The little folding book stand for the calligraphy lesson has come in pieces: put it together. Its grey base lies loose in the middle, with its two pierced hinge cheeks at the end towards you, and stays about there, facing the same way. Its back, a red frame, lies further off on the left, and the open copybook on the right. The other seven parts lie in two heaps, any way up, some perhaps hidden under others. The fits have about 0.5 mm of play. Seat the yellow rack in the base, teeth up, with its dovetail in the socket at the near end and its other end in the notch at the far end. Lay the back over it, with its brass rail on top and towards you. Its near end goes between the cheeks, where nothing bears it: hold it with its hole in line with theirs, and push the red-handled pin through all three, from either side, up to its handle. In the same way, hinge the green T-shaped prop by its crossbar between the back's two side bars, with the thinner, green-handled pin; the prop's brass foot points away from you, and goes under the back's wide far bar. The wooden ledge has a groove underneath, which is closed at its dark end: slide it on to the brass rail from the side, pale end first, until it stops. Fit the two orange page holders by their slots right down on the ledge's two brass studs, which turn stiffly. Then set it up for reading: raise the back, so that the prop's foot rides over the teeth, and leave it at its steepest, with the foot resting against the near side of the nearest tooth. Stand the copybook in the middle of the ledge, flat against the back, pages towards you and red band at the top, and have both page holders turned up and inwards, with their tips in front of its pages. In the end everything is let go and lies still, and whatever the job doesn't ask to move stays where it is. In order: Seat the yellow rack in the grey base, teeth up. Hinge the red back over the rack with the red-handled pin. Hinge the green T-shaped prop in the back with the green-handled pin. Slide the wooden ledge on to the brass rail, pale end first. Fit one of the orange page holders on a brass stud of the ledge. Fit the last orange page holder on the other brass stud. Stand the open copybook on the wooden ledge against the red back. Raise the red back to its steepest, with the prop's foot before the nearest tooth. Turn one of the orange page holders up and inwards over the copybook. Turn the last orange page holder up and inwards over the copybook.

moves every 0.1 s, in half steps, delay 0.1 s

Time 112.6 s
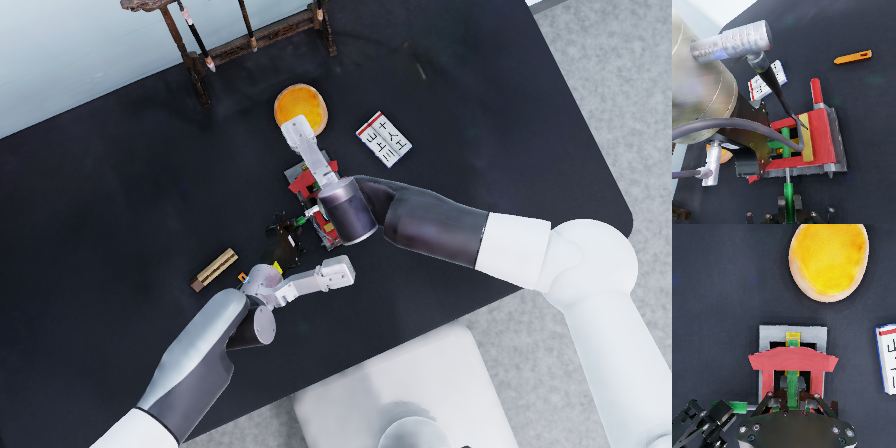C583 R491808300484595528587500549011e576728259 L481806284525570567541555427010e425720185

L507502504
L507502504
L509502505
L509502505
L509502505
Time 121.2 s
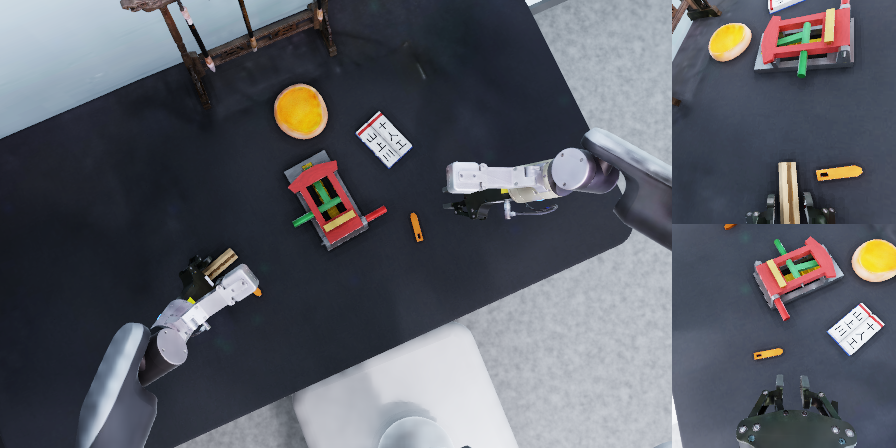C583 R545792294438579498497500600021e642708249 L445811264519582554562532428035e418713165

hold
R485490488487502508512 L502500501500498500465
R472482476475504519512 L502500501500498500465
R465478473471504522509 L502500501500500500476
R465482473471504522500 L502500501500500500480
R464482475473504523500 L502470501501500498480
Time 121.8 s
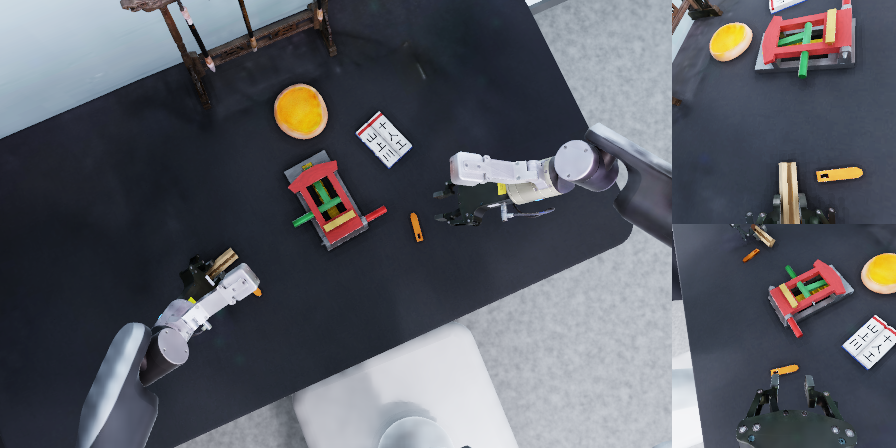C583 R540788289429569487498517599032e641710249 L445811264519582554562532429021e418713164

R469484474474504521500 L502440501501500498480
R479490482483502513500 L496440505
R477488481480502514500 L509446505503496484490
R468480476474504521500 L521446501502494469490
R463482472471504522500 L520448503503494465490
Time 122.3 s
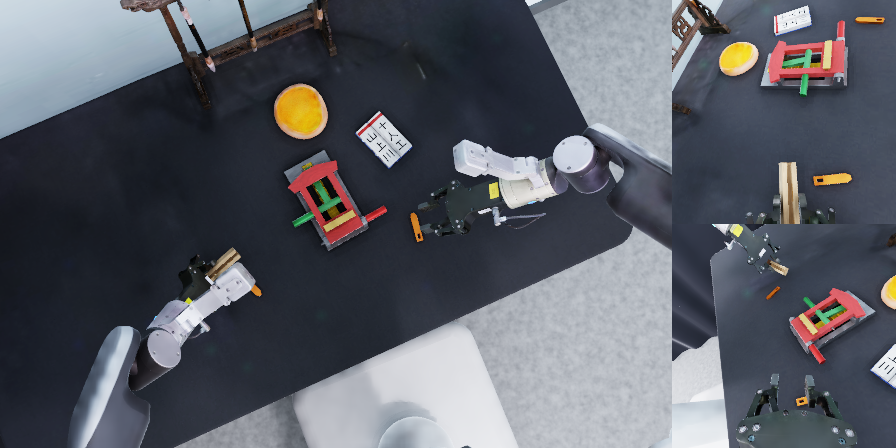C583 R533783284418552477496536593032e639713250 L448800264526580554566526429021e417710161

R464482471469504521500 L520460503502494465490
R464482471469504521500 L519470500502492465490
R466482469471504522500 L519472500502492465490
R464482469471504524500 L522472497502492465490
R464482469469504523500 L522472499502492465490
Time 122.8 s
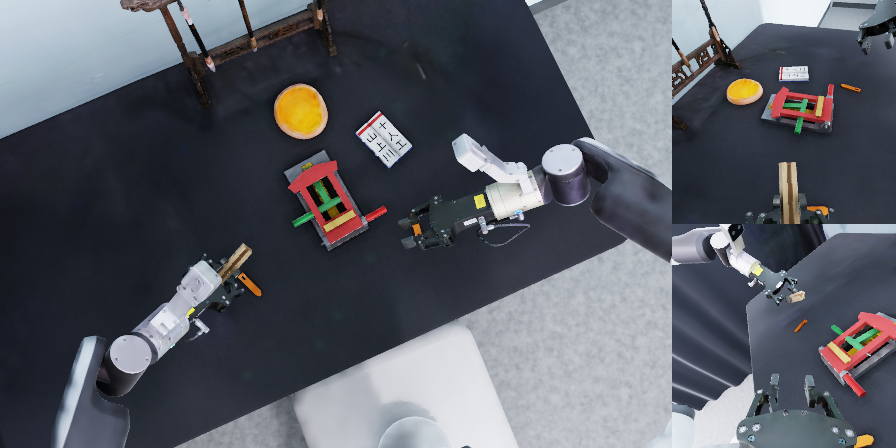C583 R524777276409527469490558581032e636719251 L455790264548567557575504433021e417709157

R464482471469504521500 L522474497500494464490
R464482471471504522500e486542493 L520474498499494466490
R464482471471504524500e484546490 L522472499501494466490
R464482469469504523500 L524472498502494465490
R464482469469504521500 L524474498500494464490
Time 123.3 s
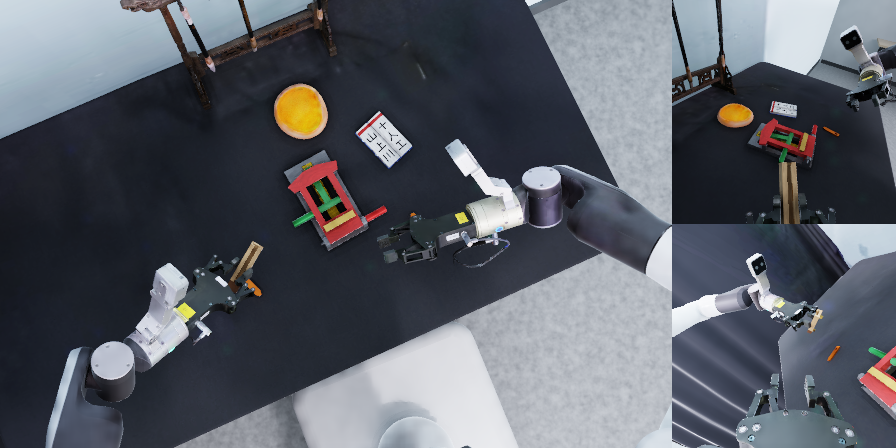C583 R515771269405499470479574564032e632728250 L462782264564548561575480437021e417711156

R464480469469504523500 L526474498500494464490
R464480469469504523500 L527474501502494465490
R464482469469504523500 L526474498502494463490
R464480469471504524500 L526474498500494462490e506524496
R464482469471504524500 L526476498500494464490
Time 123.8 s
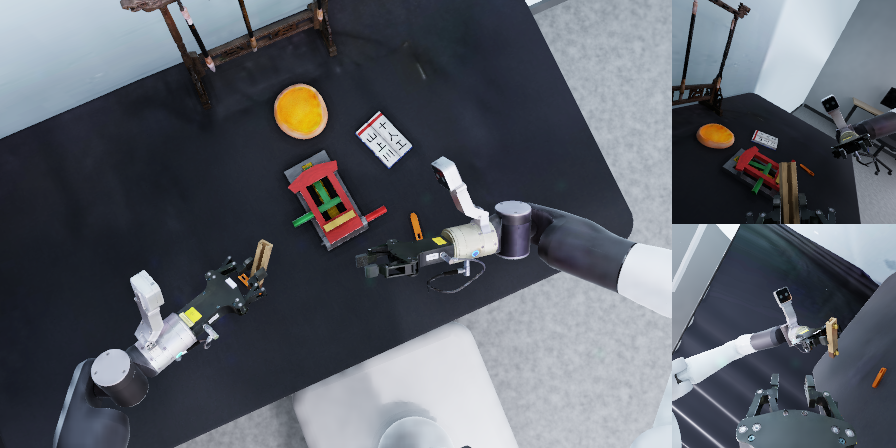C583 R507765263407472477465583543032e627737248 L469774264572523565567456441021e418715156

R477490480481502512500 L528474497500494464490
R491500490492500504500 L528474497500494464490
Re501510490 L528472497500494462490
Re501510490 L530472498500494462490
L530472498502496465490
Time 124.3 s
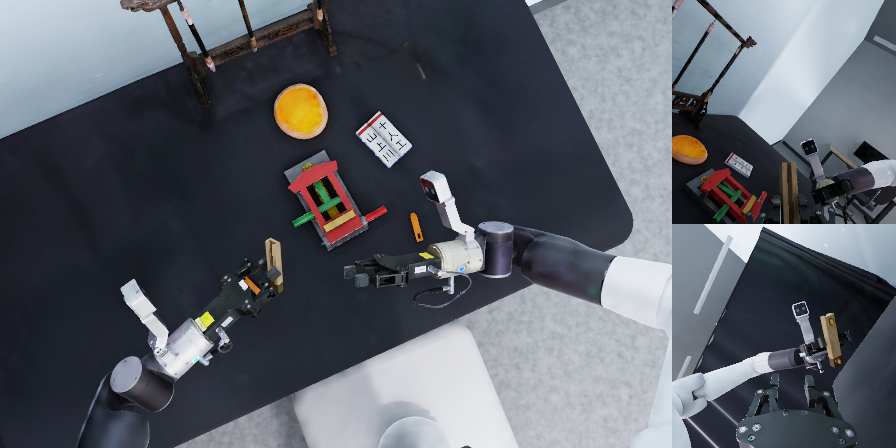C583 R504763259409462482458584535032e624743246 L475767264572499569553436444021e419720156

L531472496502496465490
L528472497500494462490
L531472496500496462490
L520484498501498479490
L517486500500498481490
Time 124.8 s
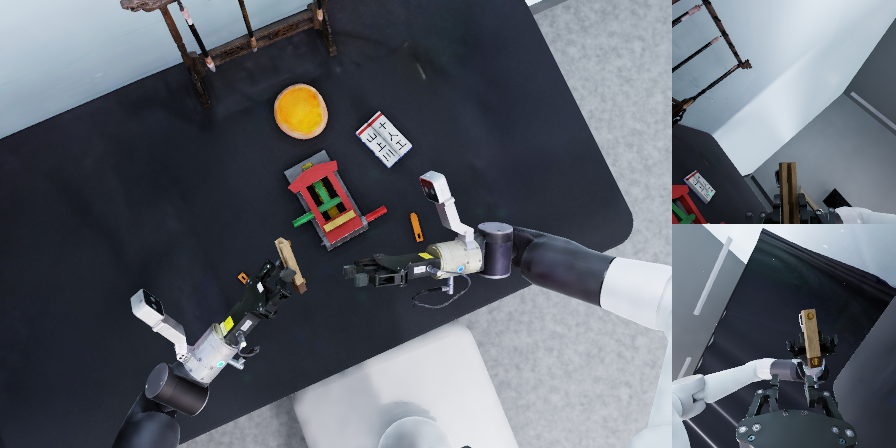C583 R504763259409462482458584535032e624743245 L482760263565476572533423445021e421726157

L515480501501496477490
L522482497501498477490
L513490498500498487490
L509492499499498489490
Re503508491 L508488501501498485490
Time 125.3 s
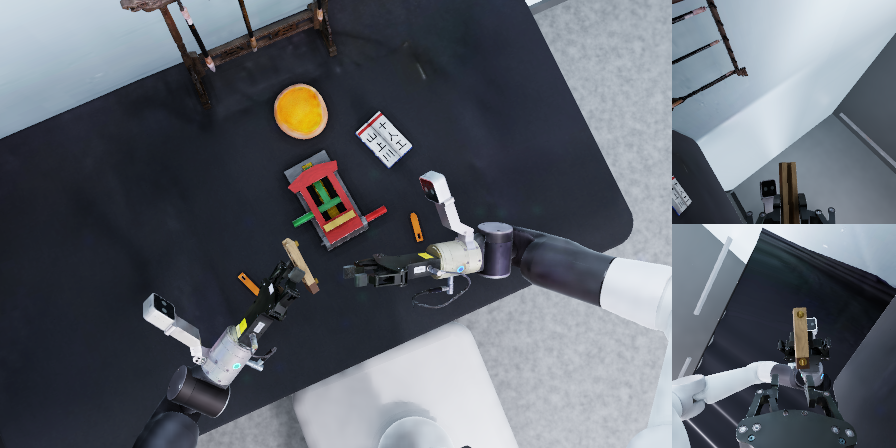C583 R504763259409462482458584535032e624743245 L485756263559466574522419446021e423730157

Re503508491 L513486500501498484490e510522495
L513488500501498485490e511520493
L511490498499498485490
L507492498499500489490
L504494499
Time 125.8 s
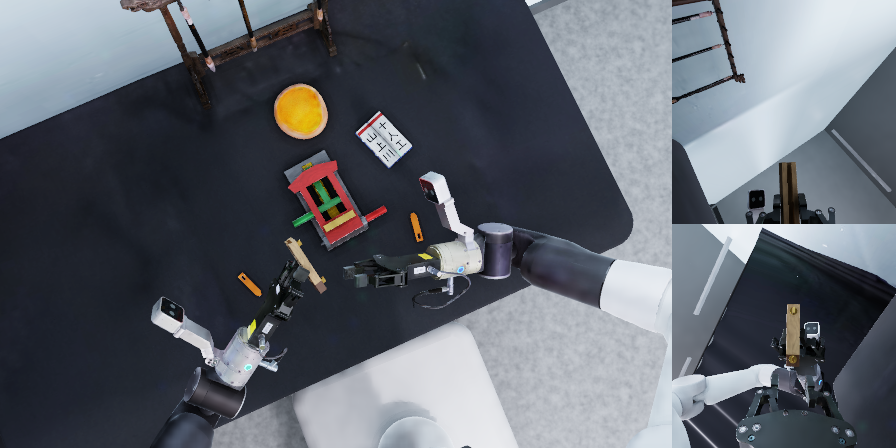C583 R504764259409462482458584535032e624744244 L488754263553459575513417446021e425733157

hold
hold
hold
hold
R480492495
R465486492
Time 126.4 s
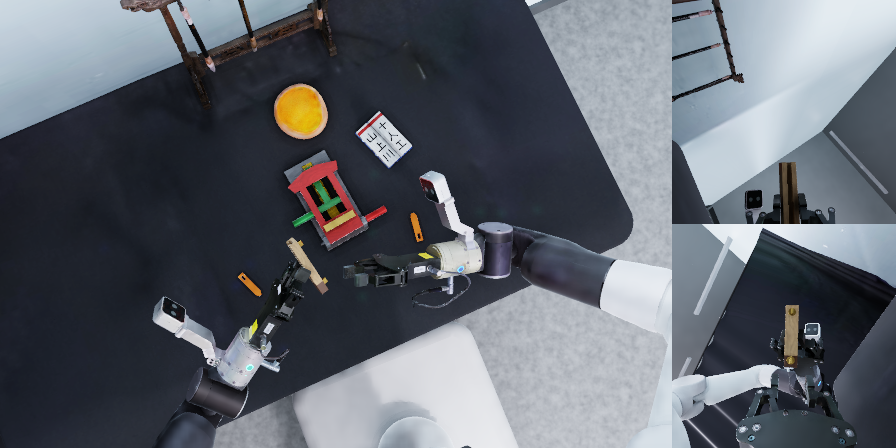C583 R503764259409463482459584535032e624745244 L488753263552459575512417445021e425734157

R467480491502498501500
R472482495
R475484498
R477484494
R482486498
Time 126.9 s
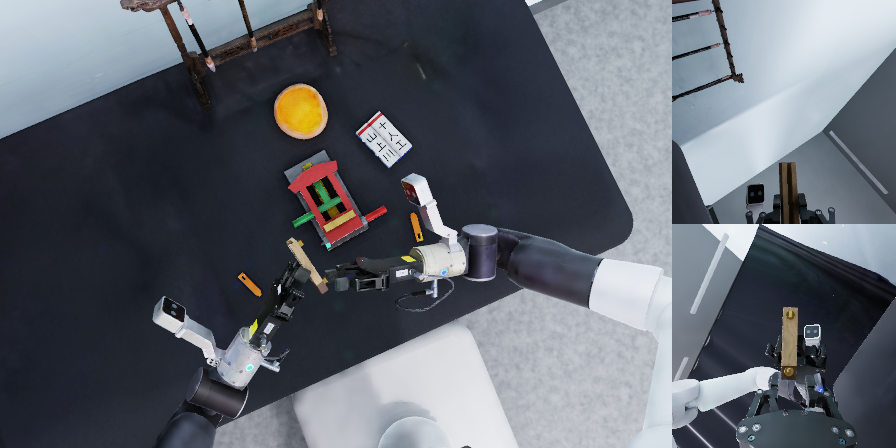C583 R496761258409464482459584535032e621745245 L488753263552459575512417445021e425734157

R490490499
R491490501
R487490500
R486488497
R486488497
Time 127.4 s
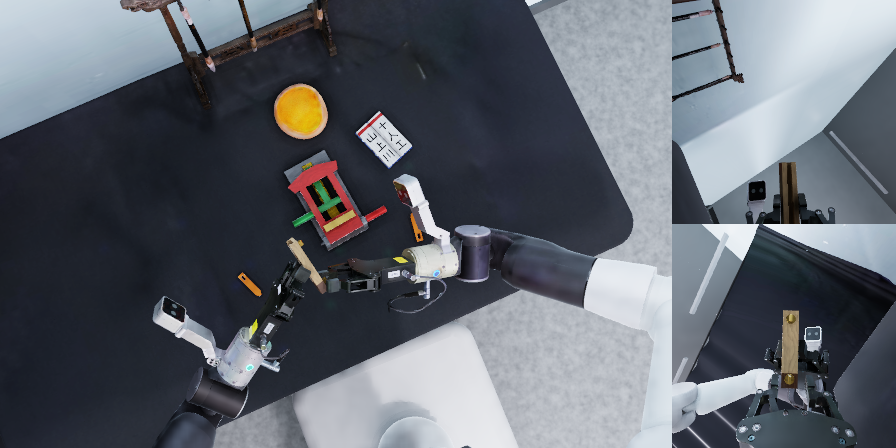C583 R493760257409464481459584535032e619746246 L488753263552459575512417446021e425734157

R492492499
R496492501
R497494501
R499494502
R499496502
R499496502
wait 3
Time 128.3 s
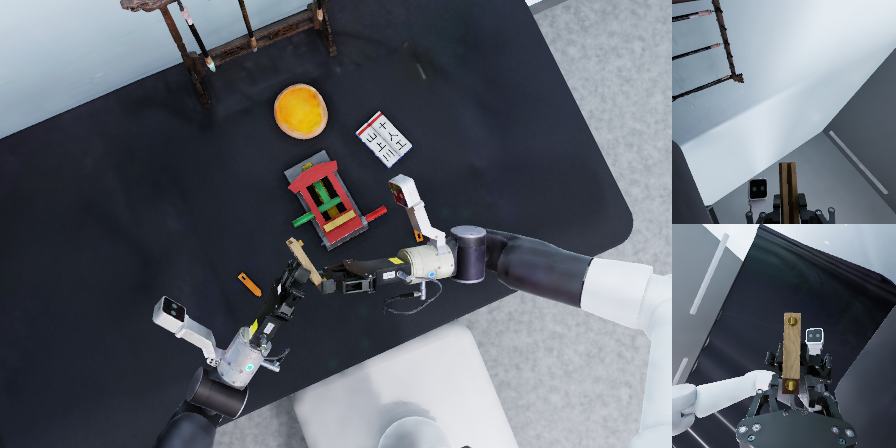C583 R491759257409463482459584535032e618746246 L488753263552459575512417445021e425734157

hold
R500500500500500500468
R500500500500500500468
R500500500500500500478
R500500500500500500481
R500500500500500500481
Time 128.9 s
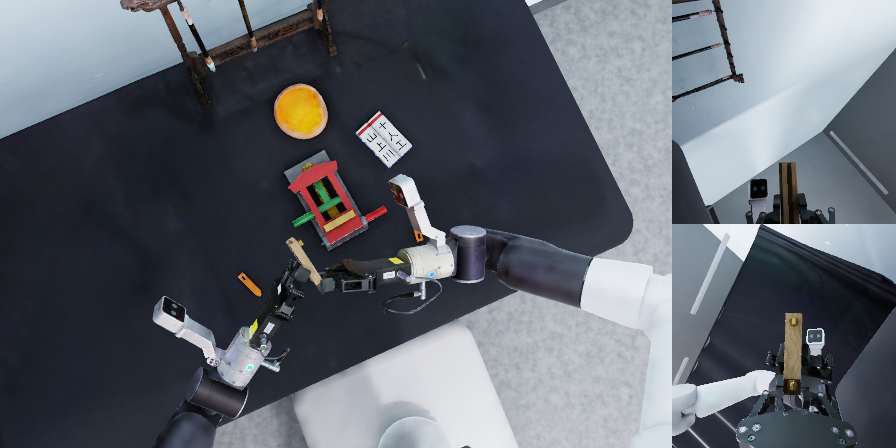C583 R491758257409463481459584535020e618746246 L488753263552459575512417446021e425734157

R500500500500500500481
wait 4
L500500500500500500514
L500500500500500500511
L500500500500500500510
hold
hold
hold
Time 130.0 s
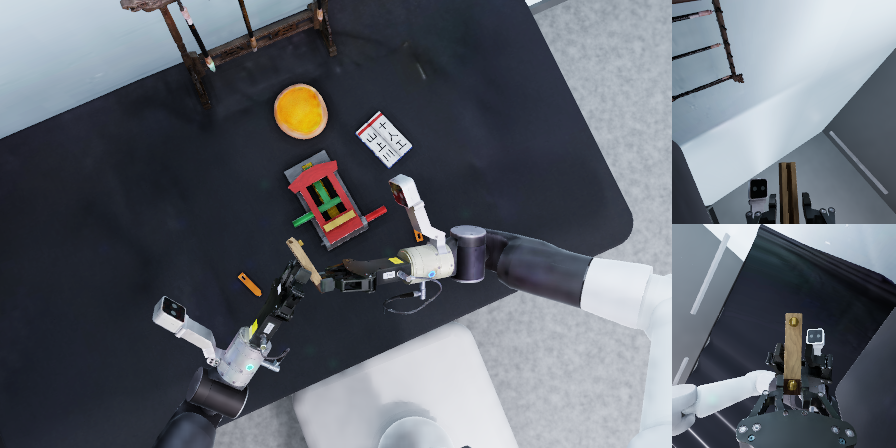C583 R491758257409463481459584535020e618746246 L488753263552459575512417446031e425733157

hold
L484514478
L469528455499500502500
L469534462
R511512512513494492490 L483542481494502517500
R519522525526488486490 L491552495494504530500
R526524541533488484490 L490554509493504538500
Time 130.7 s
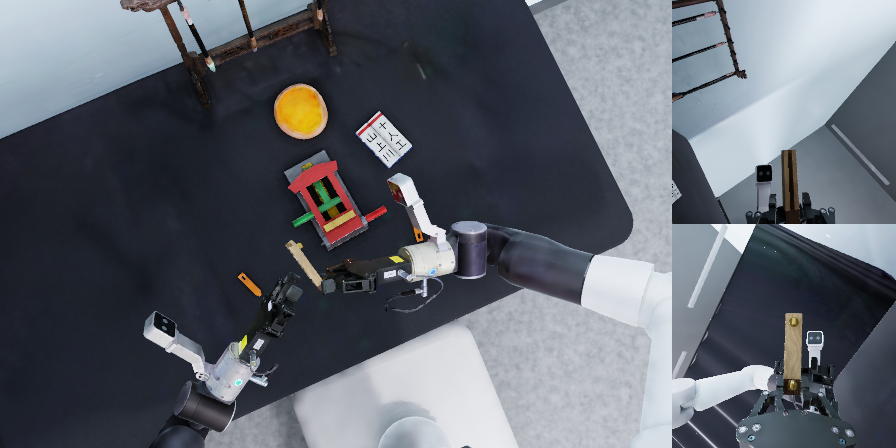C583 R492760257409467476460583538020e618744247 L484760256556463574517418446031e424731154

R527524539533488484490 L498548518493506538500
R527526537534488482490 L500542523494506536500e496492505
R527526539531490483490 L500544523494504536500e498494506
R527524539531488483490 L500544523494504536500
R527526537534488482490 L501542522494506536500
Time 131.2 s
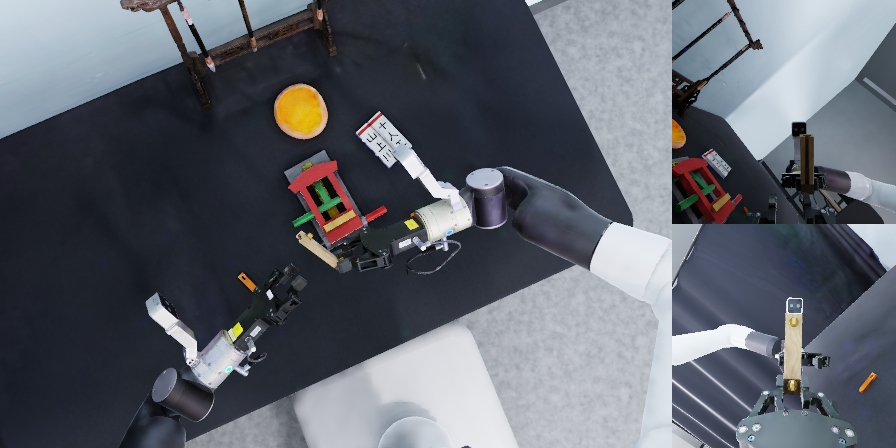C583 R499767265409490459466575557020e617736254 L485772261568489572541424449031e422729156

R525524538533488484490 L500542523494506536500
R526524536533488484490 L502542524494506536500
R524524536533488484490 L504542525494506536500
R524522536533486484490 L502542524494506536500
R524522536531488483490 L503542522494506536500
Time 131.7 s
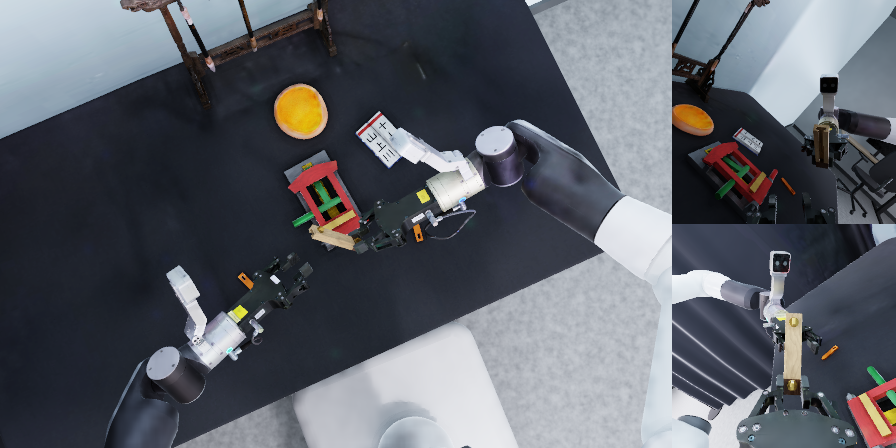C583 R505774274415517450469560573020e614728259 L486784266572517568561438451031e422726160

R522522535531488483490 L505542523494506536500
R524524534533486484490 L507540522494506536500
R524522534533486484490 L507540522494508536500
R524522534533488484490 L507540522494508536500
R526522536533488484490 L504540525494506536500
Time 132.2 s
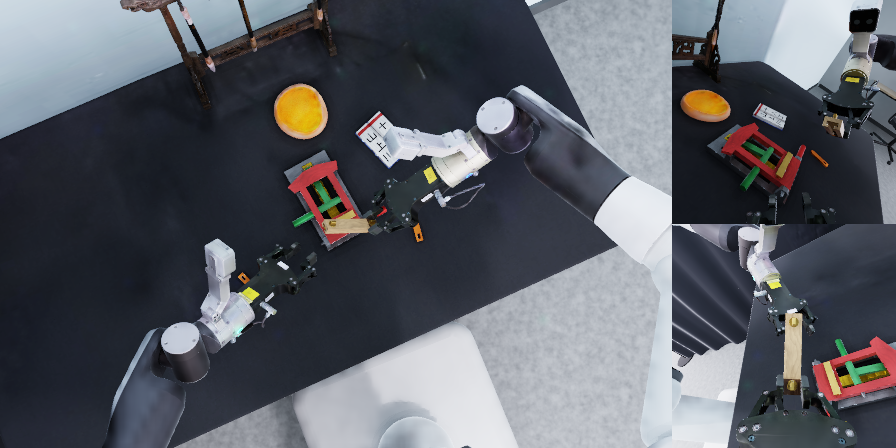C583 R512781282426544449467542584020e611721262 L486796272565544562576458450031e422725167

R526524536531486483490 L505540523495506534500e512510534
R524524536531486483490 L507540522495508534500e515512535
R522524533531486483490 L504524514497504520500
R524522534532488486490 L502506507
R524522534532486486490 L496502501
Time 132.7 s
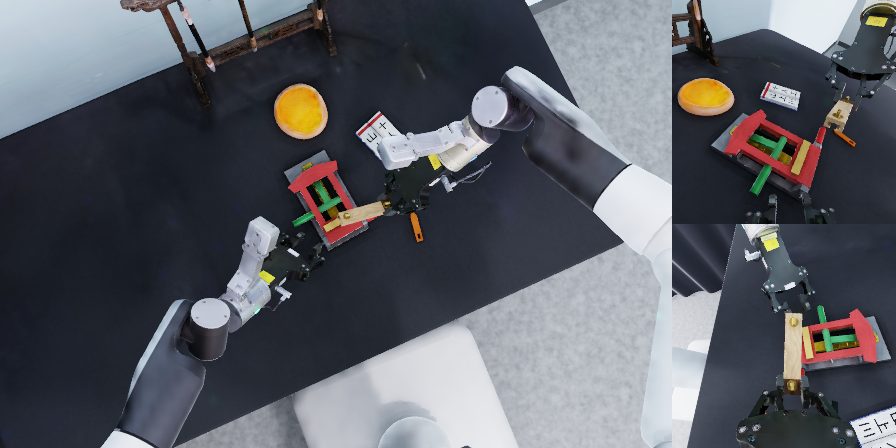C583 R518788290440567457461523590020e608714264 L488804276555561557581476447031e424727174

R527524533531486483490
R526524534531488483490
R522520529530488485490
R514512520520492490490e494476504
R508514509510496495490e490486503
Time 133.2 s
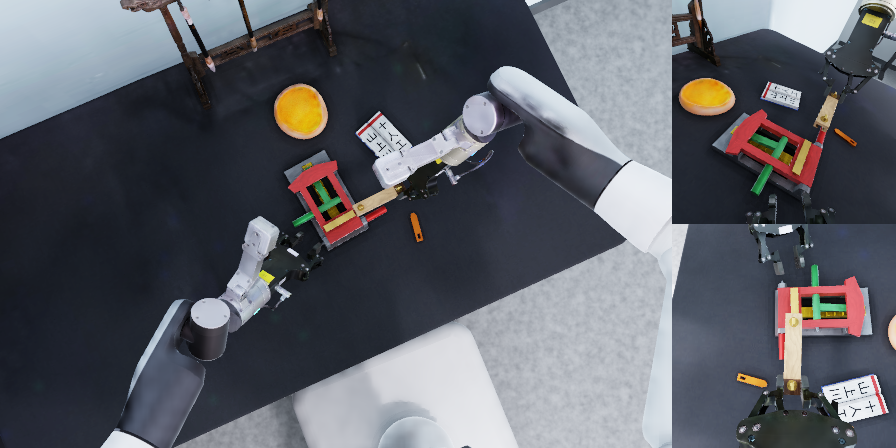C583 R524794298454584472454504588020e608710265 L488804276555562557582476447031e424727174

R502522505506496496490
R498524499505496498490
R497522501505498498490
R502520501
R501518498503498497490
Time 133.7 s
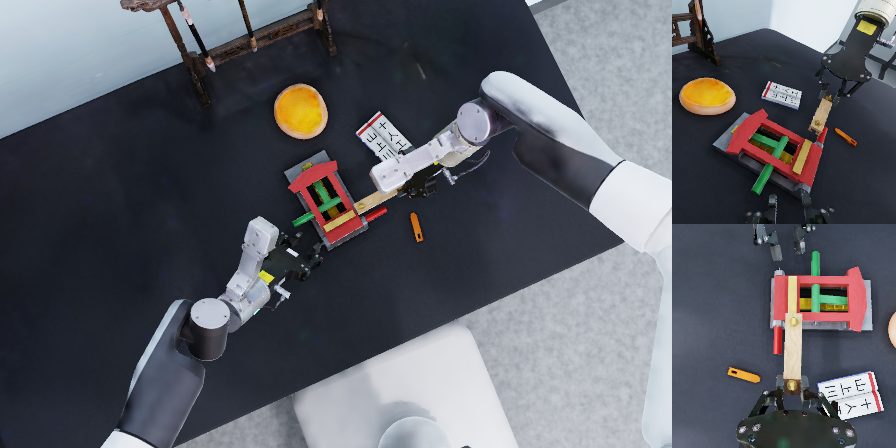C583 R524798300457587476451500587020e606708266 L487804276555562557582476447031e424727174

R502520501
R501520498503498497490
R503514499
R503506499
R501504498
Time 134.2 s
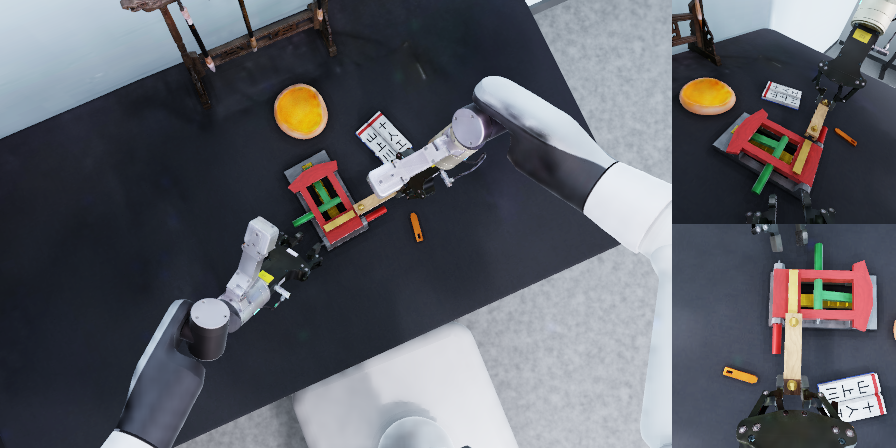C583 R524801300458588477451499587020e605709266 L487804276554562557582476447031e424727174

R503504499
R503504499
R503504499
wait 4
L500500500500500500469
L500500500500500500469
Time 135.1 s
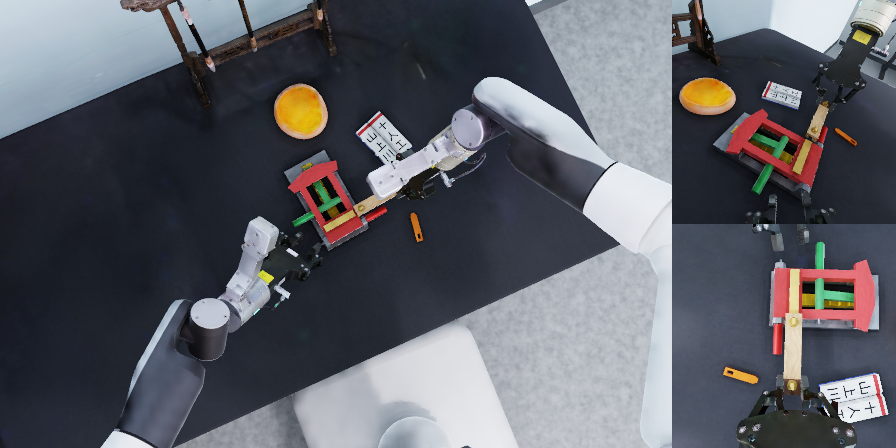C583 R524801300459588477450499587020e605709266 L487804276554562557582476447026e424727174

L500500500500500500480
hold
hold
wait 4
R499502502 L504520506
R497504501499500497490 L508536509
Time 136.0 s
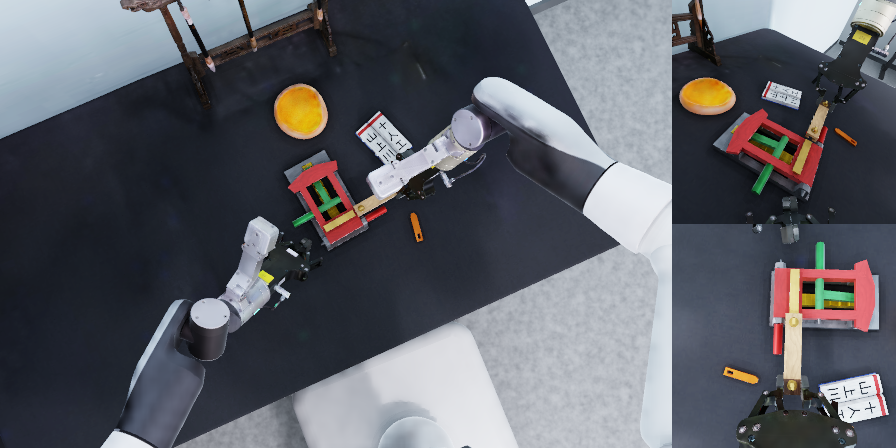C583 R524801300459588477450499587020e605709266 L487805277554562557582477448000e424727175

R498506499 L514540507
R495504496 L513530505
R498506499 L515518505
R496504499 L519512507
R496504499 L519508507
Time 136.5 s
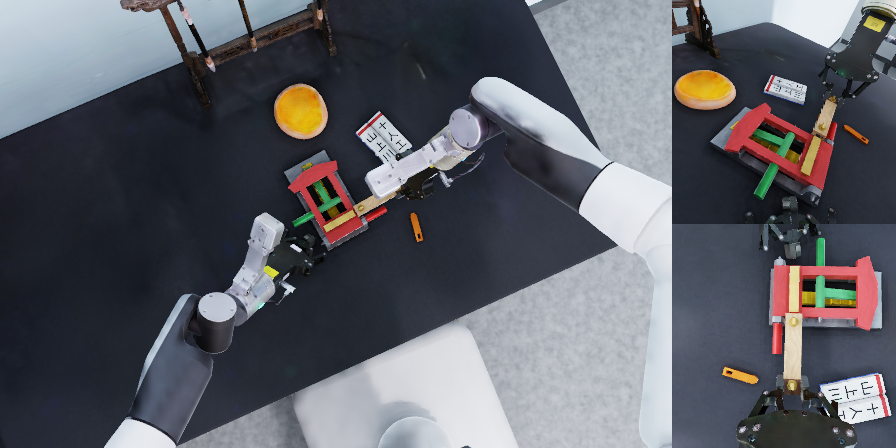C583 R524802300460589477451500587020e603710266 L489811279554562557582477448000e427730178

R496504499 L513506505
R496502499 L512506502
R495502496 L512506502
R493500496 L510504501
R489500494 L504502499
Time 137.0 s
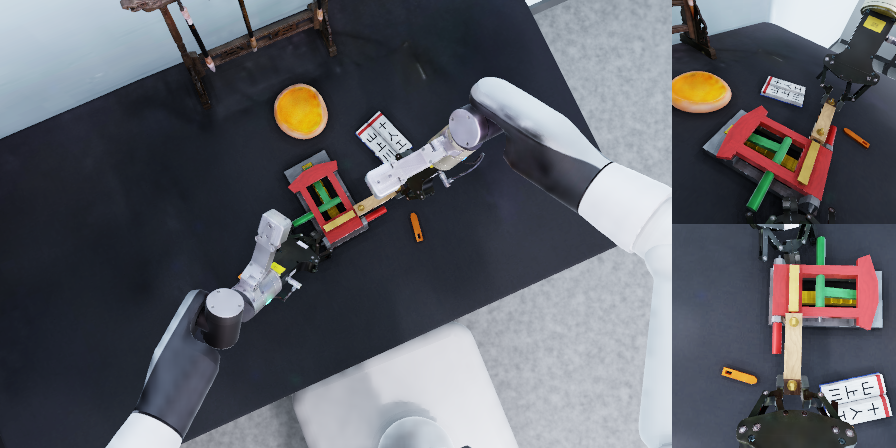C583 R524803300460589477451500587020e603710266 L491812280554562557582477447000e428732180

R487500494499498502490 L503502499
R486500491499498504490 L503502497
R491500495 L503502497
R495500496
R496498499
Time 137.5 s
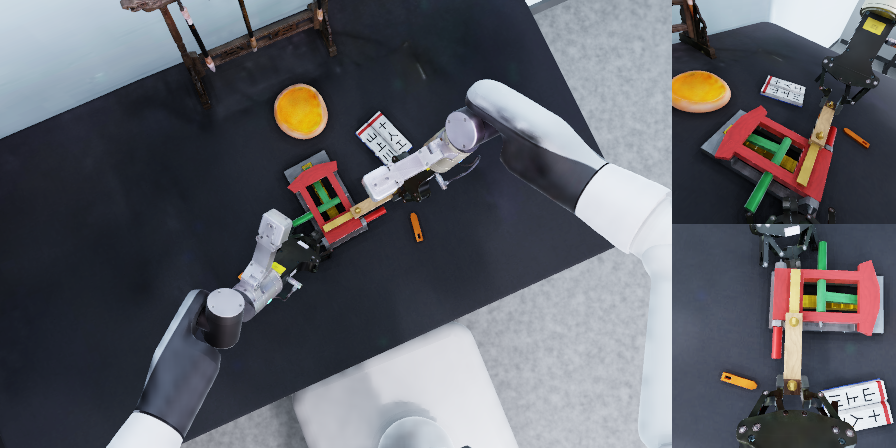C583 R523803299459588477450500587020e603711266 L491812280554562557582477447000e429732180

R496498499
R496498499
R496498499
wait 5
R495500496
R492500493499500497490
R482500490
R475500487
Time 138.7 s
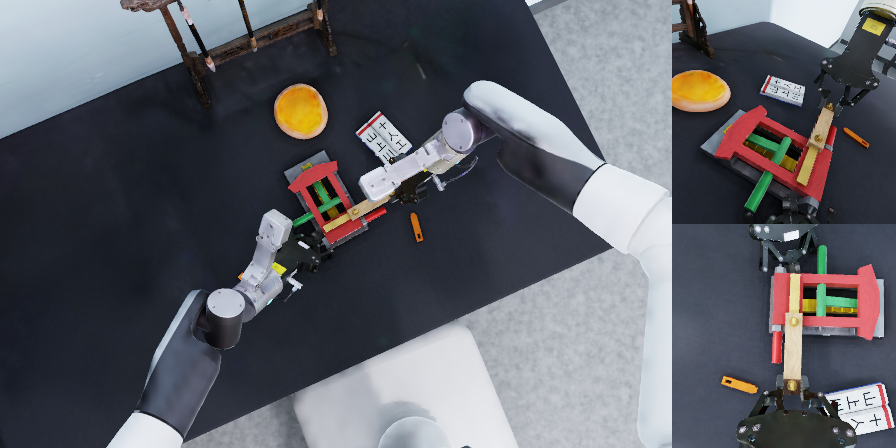C583 R521803298459588476450501587020e602711266 L492812280554562557582476448000e429732180

R474500485
R472500484
R472500484
R470500483
R470500481
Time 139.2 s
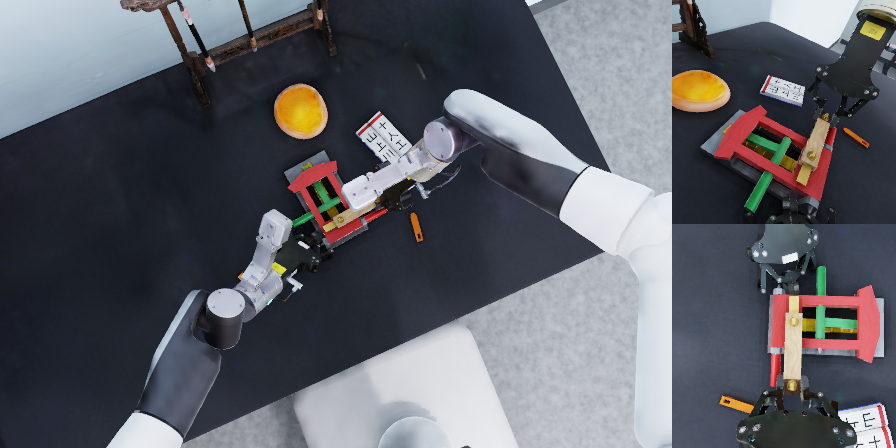C583 R514803294460588476450501587020e598711266 L492812280554562557582476448000e429732180

R474500483
R482500490
R484500490
R486500491
R486500491
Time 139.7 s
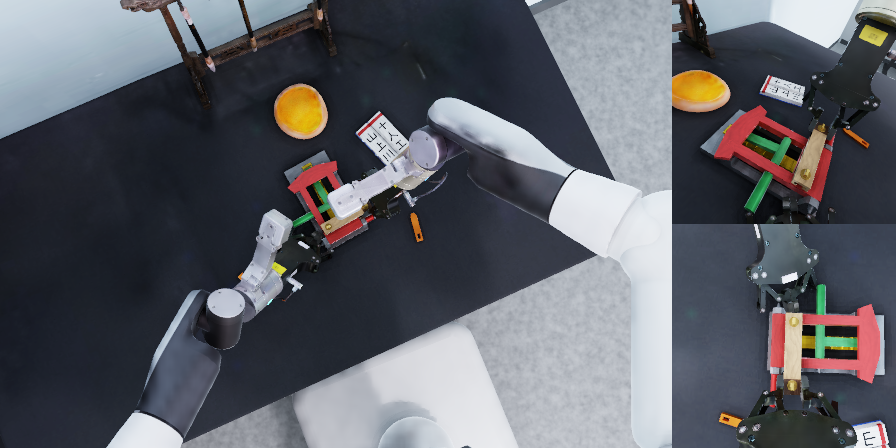C583 R509803291460588476450501587020e595711266 L492812280554562557582476448000e429732180

R486500493
R489500494
R491502495
R489502494
R491500495
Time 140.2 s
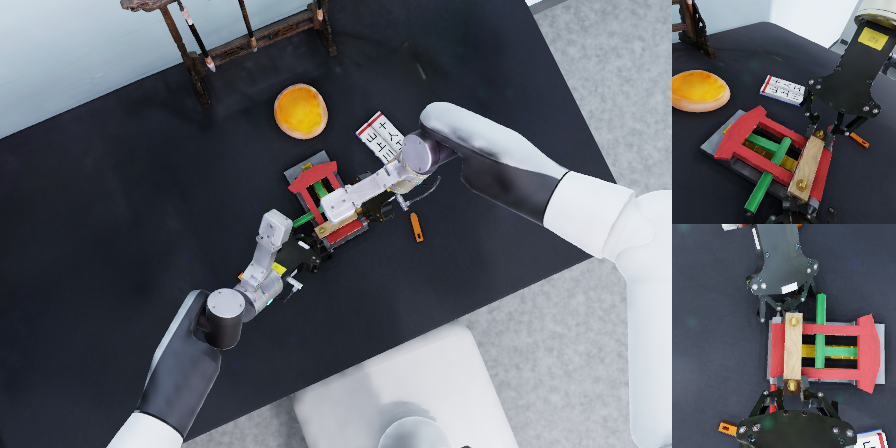C583 R507803290460588476450501587020e594712266 L492812280554562557582476448000e429732180

hold
hold
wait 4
R498500499500500500514 L481482487500500500514
R498500499500500500513 L461464472500500500507
R498500499500500500511 L445456468496504507505
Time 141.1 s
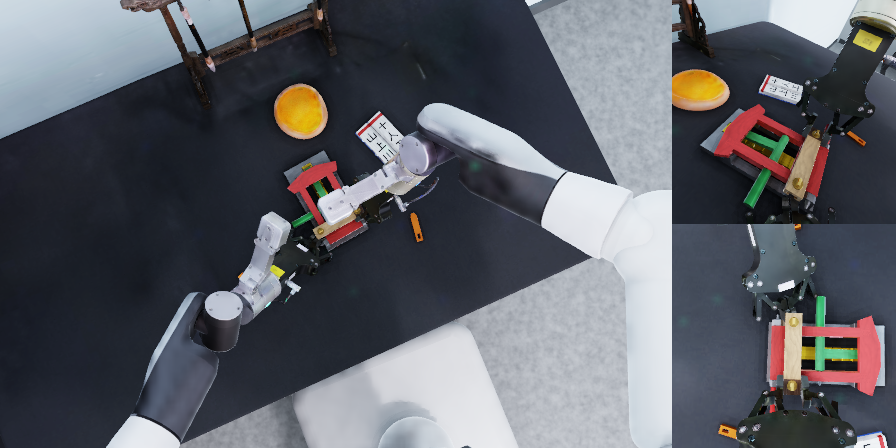C583 R506803289460588476450501587024e594712266 L491810278555562556581476447005e427730178

L436458472492506516500
R504502501 L455468489498504512500
R511472506 L467482493494508517500
R516442510 L467490486487514525500
R512446515 L473484499492510518500
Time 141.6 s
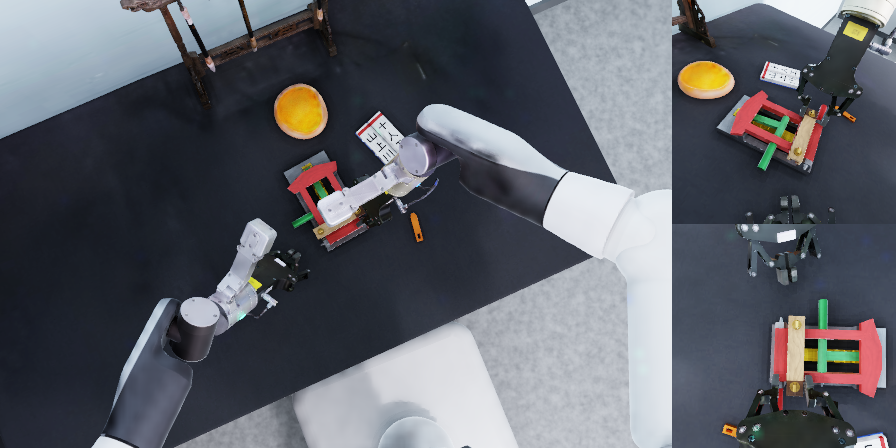C583 R507800289460588475450502587031e595710266 L481805270551572547580481443004e422722174

R525468502510512495500 L469486498491510520500
R542480487517520489500 L463490490486514529500
R551486480519522488500 L462482493487516532500
R551498480521524488500 L465480492485518531500
R551506475520524486500 L477486499507546530500
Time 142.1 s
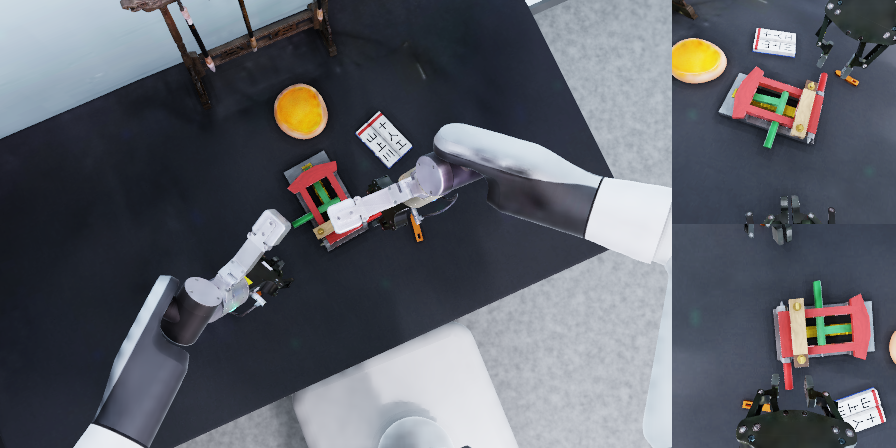C583 R513794288463592489461495592031e606703266 L474803267540586532576489435004e422716178

R549506475520522486500 L490490511529572527500
R527500484500550494500 L492498504533580526500e499480504
R510500491480578504500 L494496504533582526500e499486504
R504504495472586507500 L495496502531582526500
R504508493470588507500 L492496506531580526500
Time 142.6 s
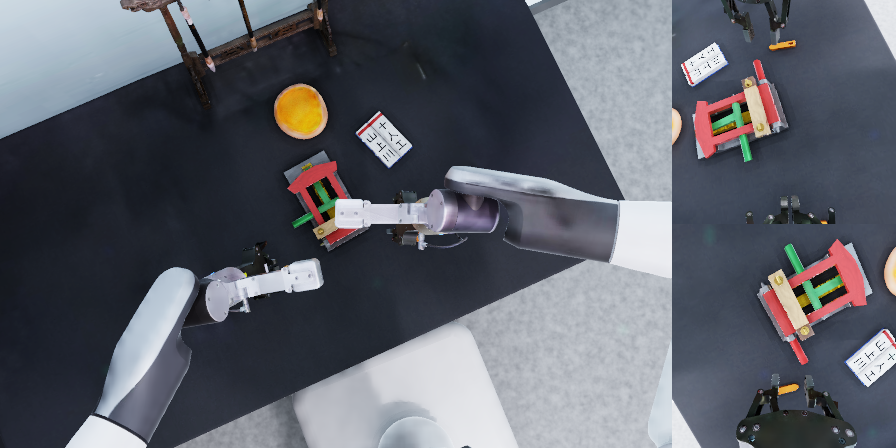C583 R522794285471595508509494599031e615711263 L472802266535590527516522404004e422709182

R504510493468590506500 L494496506532580524500
R504510493466598505500 L494496506534580524500
R506508494464610507500 L481492500512554525500
R515508494461618503500e508502496 L471488492491524526500
R541512486480592495500e519498494 L468482495488516528500
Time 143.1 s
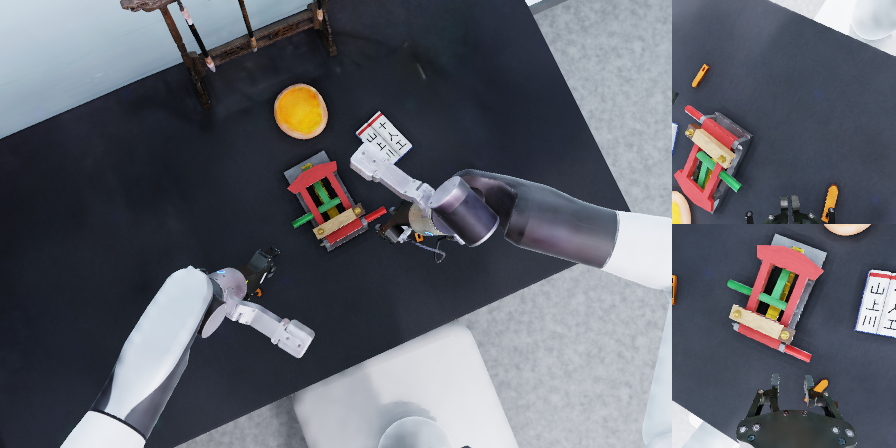C583 R520794285468594508570518569031e617725259 L469802264531593522452534419004e422705185

R557516477505554485500 L468484493486516527500e511486523
R548512470513526486500 L470486494488516523500e511490523
R536510474514516490500 L477486499492512518500
R531508483511514491500 L479490499494510517500
R519506488506508494500 L486492504497506509500
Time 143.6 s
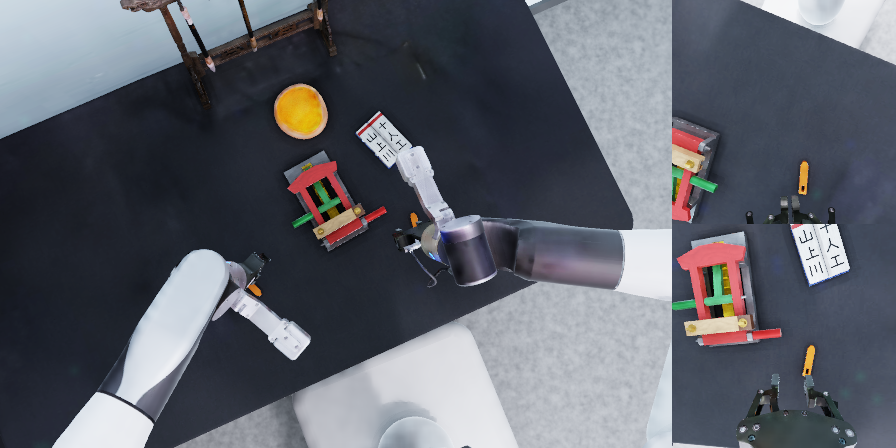C583 R530796280482596523593509536031e621725258 L463799260512599507437513424004e425701191

R515504493506506496500e501486504 L489492502497504508500
R517506493506508496500e500482506 L487494502497504509500
R516502497508506496500 L489494502497504509500
R514500496508506496500 L489494502497504508500
R515502494506508496500 L489492502497504508500e509474516
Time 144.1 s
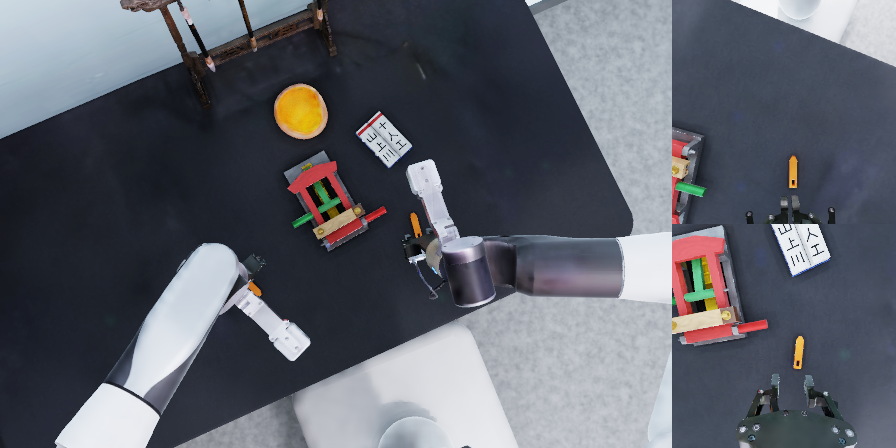C583 R534797278487595529595504530031e621723258 L460798259505600502433505426004e426699193

R515504493506506496500e496486507 L489492502497504508500e511472517
R511504493504504495500e492480510 L487492506499504508500
R503498499 L492496506
L496496505
L496496507
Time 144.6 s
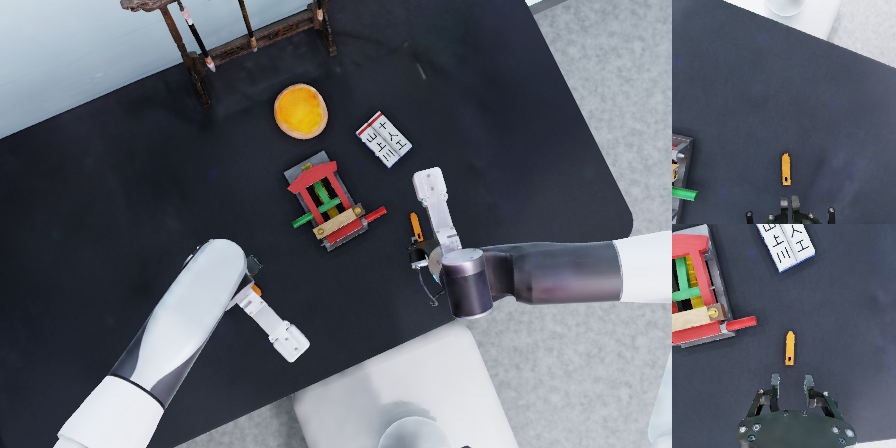C583 R537798277491594533597500526031e621722259 L459798258500600499430499428004e428696196

L496496507
L498498506
hold
hold
hold
R499526510500500500490 L499526502500500500517
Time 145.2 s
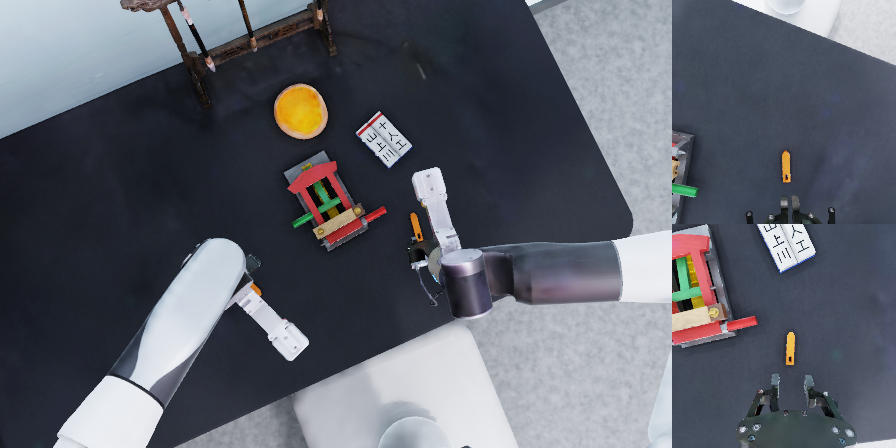C583 R536798277491594533597500526031e620722259 L458798259499600500430499428004e428696196

R496546518500500500490 L499550502500500500517
R497552514500500500492 L503556492498500499513
R497542509 L503546492
R499536508e488500504 L501538496
R499530508e490496505 L499534496
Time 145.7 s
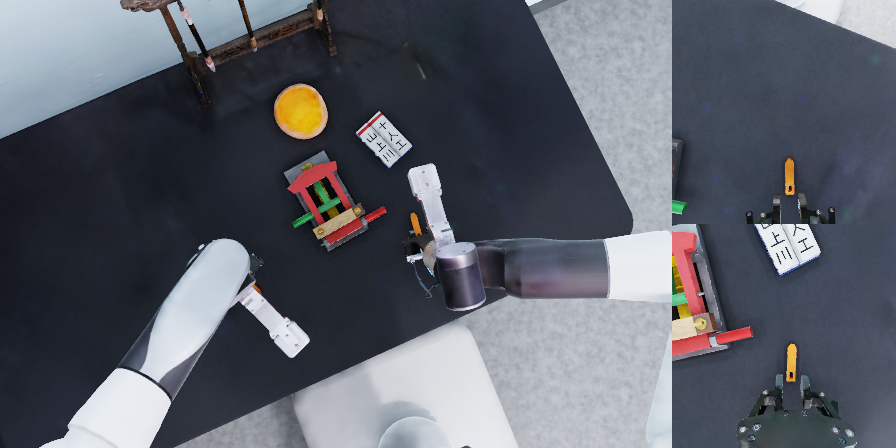C583 R535807280491594533597500526022e619724259 L458807260500600501430500428021e429700198

R499520510 L502528494
R497514508 L502520494
R499514504 L501518496
R499516502 L499518496
R499518504 L500520494
